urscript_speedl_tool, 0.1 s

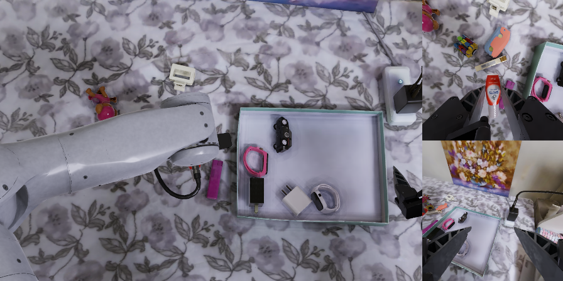R 347 885 254, -20 56 80, 97 -2 26, 78. L -35 1023 307, -3 99 13, 98 0 20, 26. Camera 1091, 0 95 32, 100 0 0

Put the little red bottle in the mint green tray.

speedl(in_tool([0.000, 0.000, 0.000, 0.00, 0.00, 0.00]), a=5) # right
rq_move(0) # right
speedl(in_tool([-0.005, -0.009, 0.016, 0.00, 0.00, 0.00]), a=5) # left
rq_move(255) # left
